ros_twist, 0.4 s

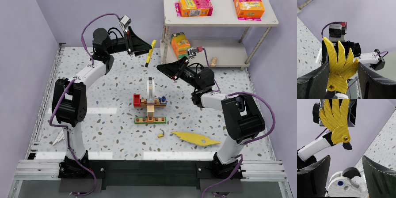R 375 -38 273, 49 84 25, 53 -5 -84, 58. L 428 11 332, 15 -98 12, -48 4 87, 51. Camera -170 15 961, 49 0 -87, 0 -100 1

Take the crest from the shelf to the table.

right_twist: {linear: {x: -0.001, y: 0.001, z: 0.002}, angular: {x: 0.01, y: -0.01, z: 0.01}}
right_gripper: {position: 0.059}
left_twist: {linear: {x: 0.000, y: -0.001, z: 0.000}, angular: {x: 0.00, y: 0.00, z: 0.00}}
left_gripper: {position: 0.011}
